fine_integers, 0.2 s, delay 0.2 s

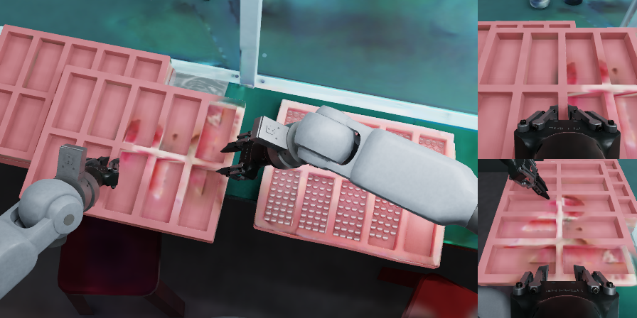R 435 164 167, 1 61 -79, 100 -1 0, 42. L 403 392 129, 57 -1 -82, -1 -100 0, 16. Camera 102 57 1249, 30 6 -95, 21 -98 0
43532,16441,16705,-18500,-18389,-6345,4177,40318,39170,12950,29891,-144,9411,1566

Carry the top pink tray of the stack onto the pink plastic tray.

43359,18681,13800,-18482,-18353,-6366,4292,40324,39151,12976,29871,-122,9433,0
